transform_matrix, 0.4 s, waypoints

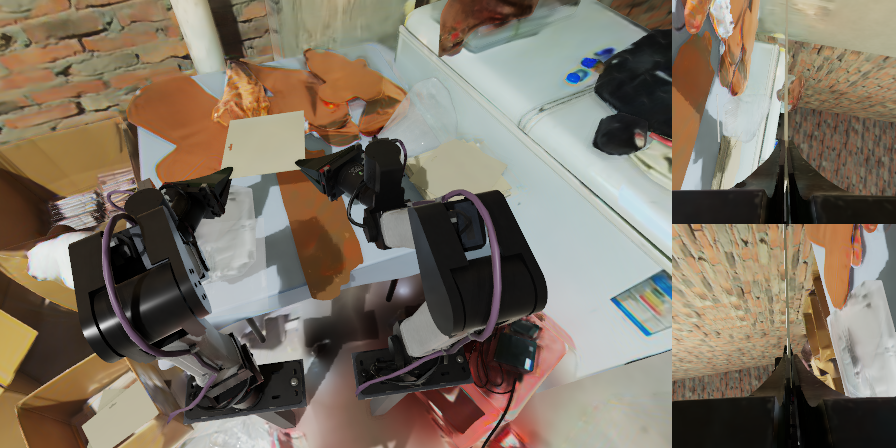R 369 4 181, 81 57 -15, -13 -8 -99, 2. L 377 160 167, 95 -29 -10, 13 8 99, 1. Camera -118 1 717, 53 -6 -84, -13 -99 0
right matrix: 0.573 -0.130 0.809 0.369 -0.819 -0.080 0.568 0.004 -0.010 -0.988 -0.152 0.181; gripper: 0.002
left matrix: 0.280 0.131 0.951 0.377 0.953 0.083 -0.292 0.160 -0.117 0.988 -0.102 0.167; gripper: 0.001

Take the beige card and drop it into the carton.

right matrix: 0.582 -0.128 0.803 0.367 -0.813 -0.081 0.576 0.002 -0.009 -0.988 -0.151 0.181; gripper: 0.030
left matrix: 0.283 0.130 0.950 0.375 0.951 0.090 -0.295 0.161 -0.124 0.987 -0.098 0.167; gripper: 0.000
